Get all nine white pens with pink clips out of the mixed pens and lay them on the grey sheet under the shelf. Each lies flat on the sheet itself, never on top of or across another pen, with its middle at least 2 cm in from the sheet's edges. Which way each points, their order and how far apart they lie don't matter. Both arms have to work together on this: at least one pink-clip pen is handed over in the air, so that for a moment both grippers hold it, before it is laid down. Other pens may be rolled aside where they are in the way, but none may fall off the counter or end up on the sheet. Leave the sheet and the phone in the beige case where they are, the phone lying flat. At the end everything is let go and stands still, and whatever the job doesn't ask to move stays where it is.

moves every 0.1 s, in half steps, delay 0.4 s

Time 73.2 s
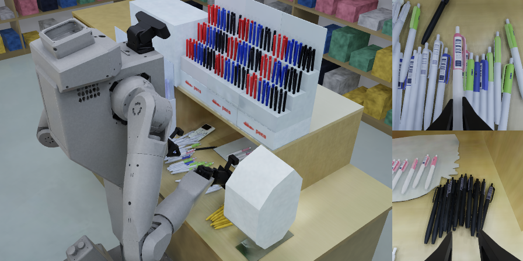C534 R545802598572550548555500417027e454768477 L481815658556576532553497415010e342773633

L657494556e658540549
L663496558504504498500e661530554
L666504561e662520560
L670508563504504498500e664510564
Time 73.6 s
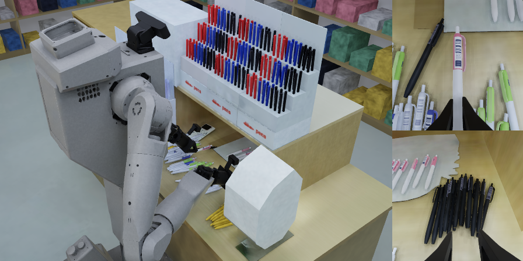C534 R545802598572550548555500417027e454768477 L501815665557576532552497415010e363783636

L659520558e650500563
L650530553e639494560
L612534540e602490550
L575536530e568490540
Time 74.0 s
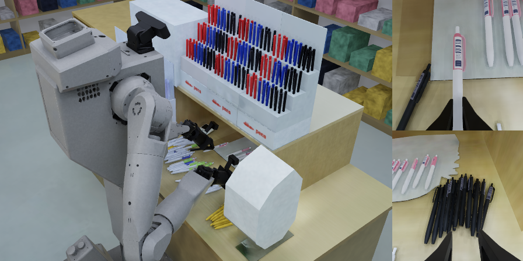C534 R545802598572550548555500417027e454768477 L522817673557575533552499414010e384787643

L533518519501500498509
L504502508501500498509
L498502499500500500507
hold
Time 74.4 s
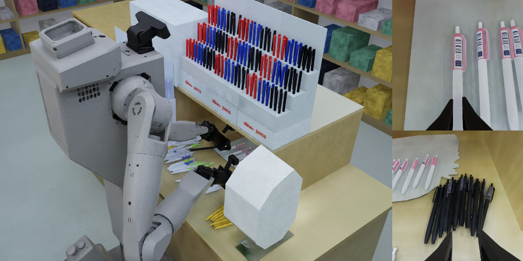C534 R545802598572550548555500417027e454768477 L542823679557575533550500414010e402787651

hold
hold
L489476494
L477454491
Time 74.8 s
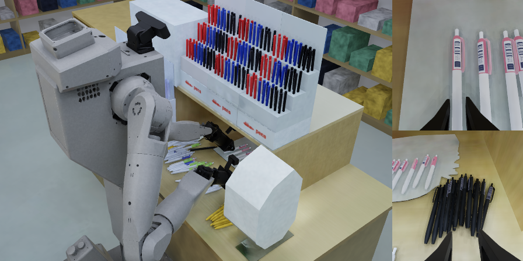C534 R545802598572550548555500417027e454768477 L545824681558575534551500414017e405787653

L441444476
L413448470500502500500e413500500
L385470460e389494502
L378484460499506504500
L378492460
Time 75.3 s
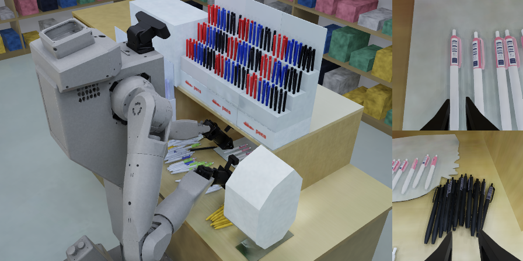C534 R545802598572550548555500417027e454768477 L543820679558575533550499413017e404787652

L378494457
L378496460500502503500
L376500459
L376506459500504503500
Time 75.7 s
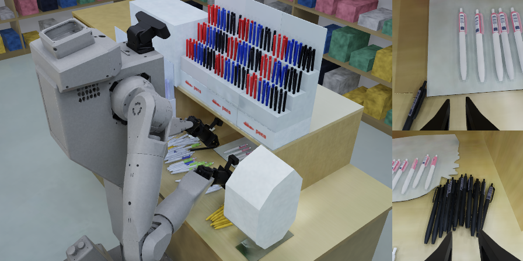C534 R545802598572550548555500417027e454768477 L522811671559575531548499413017e383786651

L376510459
L381524462
L387536461
L425550474e430458483
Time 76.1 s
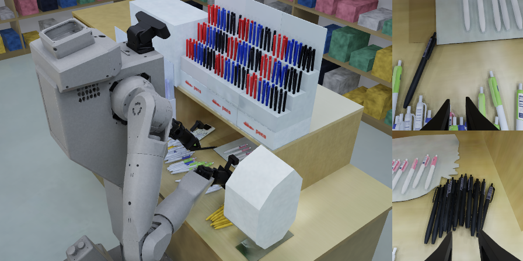C534 R545802598572550548555500417027e454768477 L500810663558575530547499412017e360780649

L462556487e468484476
L494536495
L503508502
L503496502
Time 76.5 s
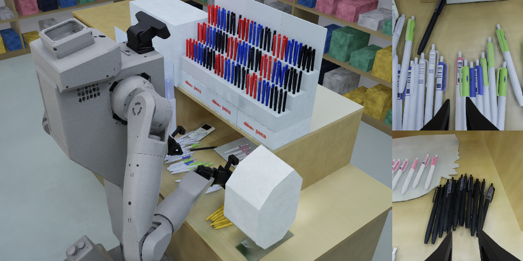C534 R545802598572550548555500417027e454768477 L479814656558575530547500411017e340770649

L502496504
L504496505
L505496504
L502496501
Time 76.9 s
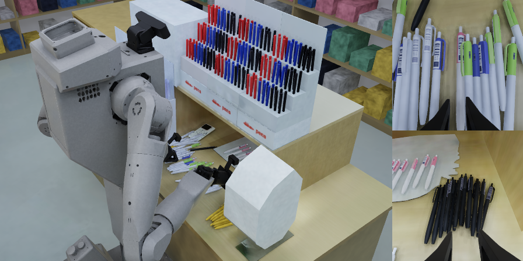C534 R545802598572550548555500417027e454768477 L475821654557577530546499411017e337768646

hold
hold
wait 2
L502510501
L503520502
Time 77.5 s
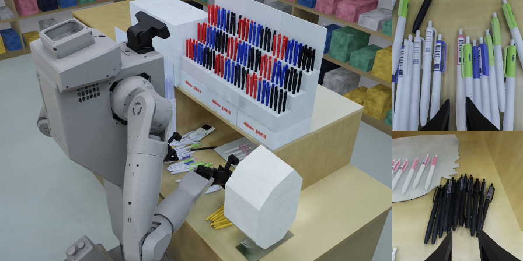C534 R545802598572550548555500417027e454768477 L476820655558576530546499411017e337768647

L502524504
L500522503
L501516498e501504481
L500516497e499506477
L497512500499502502500
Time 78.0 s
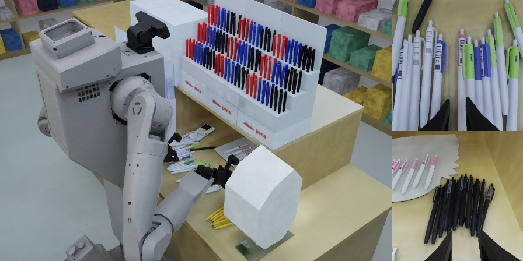C534 R545802598572550548555500417027e454768477 L476822656558576530547499412017e337768647

L492510501498506503500
L490508507499510502500
L487506515500512503500
L489502512500510503500
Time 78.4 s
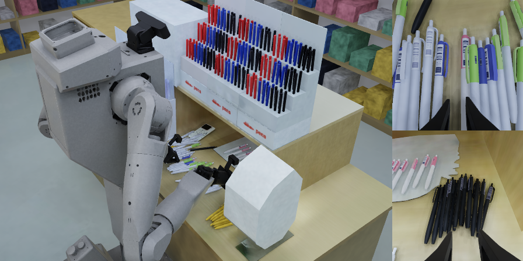C534 R545802598572550548555500417027e454768477 L477824656559575530546500411017e337768646

L492498504502506504500
L497498498
L501498496
hold
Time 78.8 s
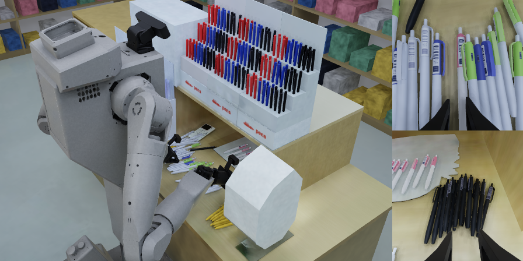C534 R545802598572550548555500417027e454768477 L476824657561575525540498408017e336767649

hold
hold
hold
hold
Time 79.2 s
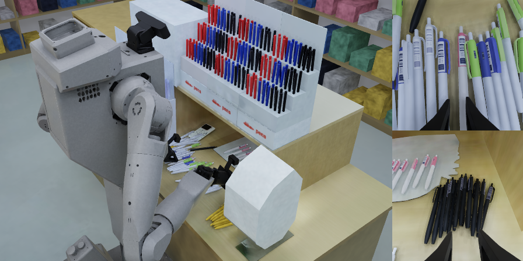C534 R545802598572550548555500417027e454768477 L475824658560576525539500408017e335766651

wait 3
L501498496
L504498491
L504504491
L504508495
L500514500
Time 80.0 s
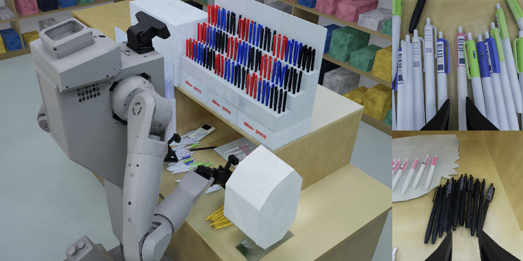C534 R545802598572550548555500417027e454768477 L475824657560576525539500408017e336766651

L499518502e502498514
L499512502500500500491e502498514
L500504503500502500491
L497502508500500500495
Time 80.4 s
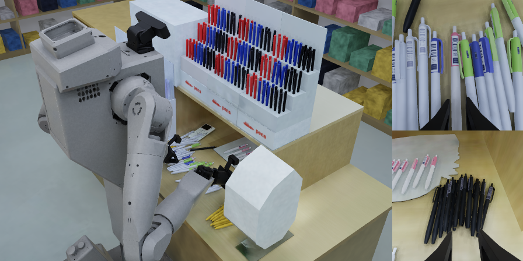C534 R545802598572550548555500417027e454768477 L476824656560576525538500408017e336766650

L498502506
L496498509
L493496512
L493484512
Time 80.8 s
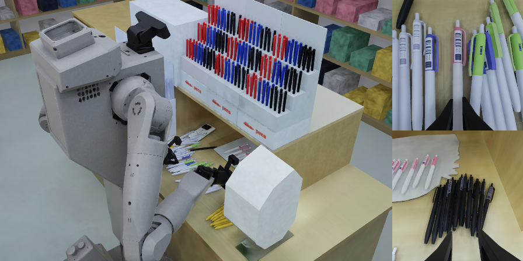C534 R545802598572550548555500417027e454768477 L476826655560576524538499408010e337766652

L495474506
L499466502
L502464501
L504464505
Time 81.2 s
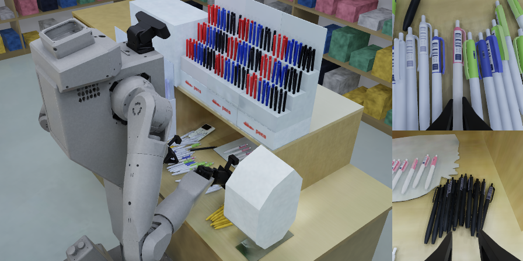C534 R545802598572550548555500417027e454768477 L476825657560576525539500408010e336766652

L506468505e503498512
L503482502e503498512
L502492504
hold
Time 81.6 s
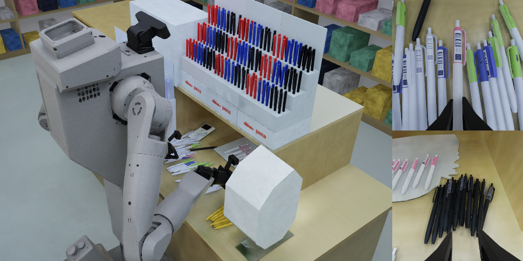C534 R545802598572550548555500417027e454768477 L476819657560576524538499408010e336765653

hold
hold
L520498510
L541494518500496500500
